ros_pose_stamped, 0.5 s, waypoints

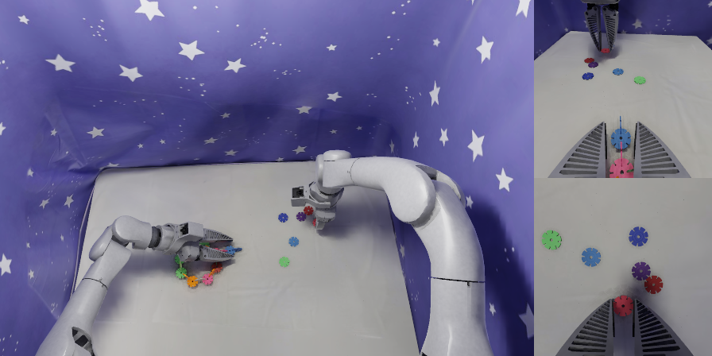R 522 -128 42, 0 0 -100, 100 -7 0, 29. L 447 153 44, 6 -76 -64, -100 -8 0, 43. Camera 20 60 1281, 47 -3 -88, -5 -100 0
right_pose: {position: {x: 0.5225, y: -0.1281, z: 0.0419}, orientation: {x: 0.733, y: 0.680, z: -0.002, w: 0.001}}
right_gripper: {position: 0.0291}
left_pose: {position: {x: 0.4473, y: 0.1527, z: 0.0441}, orientation: {x: 0.666, y: -0.616, z: 0.309, w: 0.286}}
left_gripper: {position: 0.0433}

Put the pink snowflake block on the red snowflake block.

right_pose: {position: {x: 0.5777, y: -0.1119, z: 0.0360}, orientation: {x: 0.731, y: 0.683, z: -0.002, w: -0.001}}
right_gripper: {position: 0.0275}
left_pose: {position: {x: 0.4473, y: 0.1527, z: 0.0441}, orientation: {x: 0.666, y: -0.616, z: 0.310, w: 0.286}}
